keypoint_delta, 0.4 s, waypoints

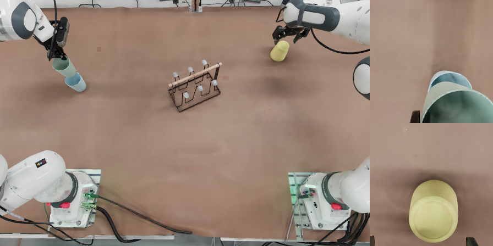R 449 922 705, -3 100 -2, 100 3 9, 85. L -556 847 594, 1 100 -5, 4 -5 -100, 3. Camera 1040, -3 95 32, 100 3 0

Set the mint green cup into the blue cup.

R507510510504503507504499502 L496518491497498492499499483
